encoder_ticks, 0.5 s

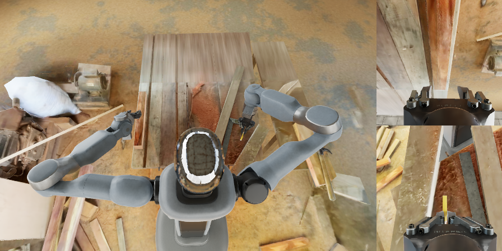R joints -111 -39 63 99 21 33 -74, 366 -316 111, -28 0 -96, 47 87 -13, 6. L joints -50 -7 94 -122 70 -18 40, 534 332 148, 75 -1 -66, 1 100 0, 52. Camera -161 38 1205, 48 -2 -88, -4 -100 1
782,1610,2769,3171,2291,2418,1207,6,1482,1964,3114,664,2845,1846,2506,52

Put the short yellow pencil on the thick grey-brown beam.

928,1754,2568,3028,2344,2422,1255,0,1482,1964,3114,664,2845,1846,2506,52
